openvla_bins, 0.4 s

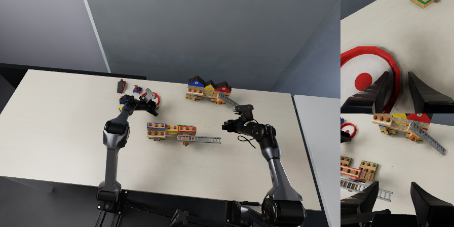R 287 47 924, -21 -11 97, 98 -3 21, 55. L -92 -50 1236, 53 -1 85, 63 67 -38, 32. Camera 1056, 3 -51 -86

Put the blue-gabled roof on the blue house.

128 128 128 128 128 128 145 128 128 128 127 129 129 70
